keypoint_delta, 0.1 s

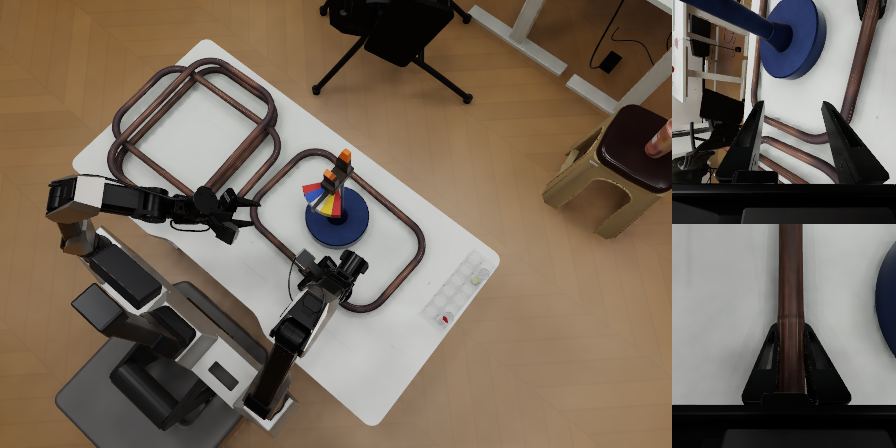R -89 1423 336, -53 70 48, 67 0 74, 19. L -212 1255 437, 81 57 14, -38 69 -62, 52. Camera 1435, 0 95 31, 100 0 0

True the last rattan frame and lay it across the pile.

R500500500513500514487500486 L507499501494507495503500496
